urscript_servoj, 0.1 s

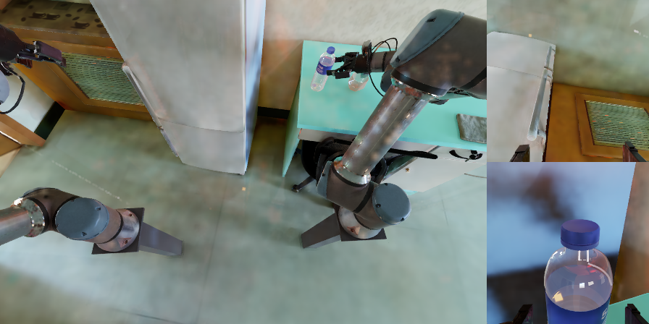R joints 57 -65 112 -135 -28 -272, 654 -439 140, 46 75 -47, 85 -53 0, 87. L joints 71 -126 111 -103 -81 -14, 381 504 431, 49 0 -87, 3 100 1, 87. Camera -159 -13 866, 44 -1 -90, -5 -100 -1
servoj([0.9905, -1.1295, 1.9578, -2.3551, -0.4822, -4.7438]) # right
rq_move(2) # right
servoj([1.2369, -2.1955, 1.9373, -1.7975, -1.4132, -0.2505]) # left
rq_move(2) # left

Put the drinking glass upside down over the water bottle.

servoj([0.9068, -1.2221, 1.9496, -2.1006, -0.4915, -4.9198]) # right
rq_move(0) # right
rq_move(0) # left
